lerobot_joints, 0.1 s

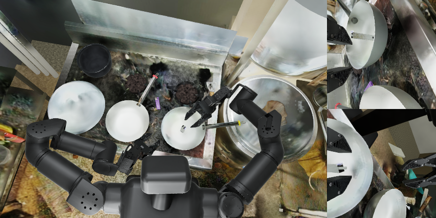R joints 88 -136 -56 -72 -58 -35 79, 380 -114 168, -53 62 -57, 76 65 -1, 45. L joints -105 60 -138 -160 -86 -2 -62, 274 60 183, 59 -40 -70, 56 83 0, 44. Camera 42 0 1327, 33 2 -95, 7 -100 0
{"right_j1.pos": 88.4, "right_j2.pos": -136.5, "right_j3.pos": -56.3, "right_j4.pos": -72.0, "right_j5.pos": -58.2, "right_j6.pos": -35.2, "right_j7.pos": 79.1, "right_grip.pos": 41, "left_j1.pos": -104.9, "left_j2.pos": 60.5, "left_j3.pos": -137.6, "left_j4.pos": -160.1, "left_j5.pos": -85.7, "left_j6.pos": -2.3, "left_j7.pos": -62.2, "left_grip.pos": 41}

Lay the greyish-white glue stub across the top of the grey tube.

{"right_j1.pos": 87.8, "right_j2.pos": -136.3, "right_j3.pos": -57.0, "right_j4.pos": -70.0, "right_j5.pos": -59.6, "right_j6.pos": -35.7, "right_j7.pos": 81.8, "right_grip.pos": 42, "left_j1.pos": -104.9, "left_j2.pos": 60.5, "left_j3.pos": -137.6, "left_j4.pos": -160.1, "left_j5.pos": -85.7, "left_j6.pos": -2.3, "left_j7.pos": -62.2, "left_grip.pos": 43}
